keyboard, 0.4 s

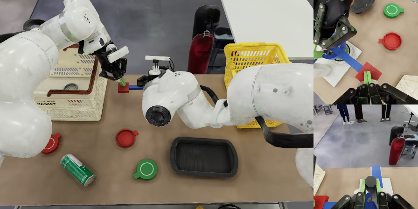R 2 700 623, -3 50 87, 100 0 4, 23. L -126 715 595, 42 82 -39, -68 -1 -73, 0. Camera 864, 1 82 57, 100 -2 0

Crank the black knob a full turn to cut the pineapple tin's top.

R> d1 s18 z59
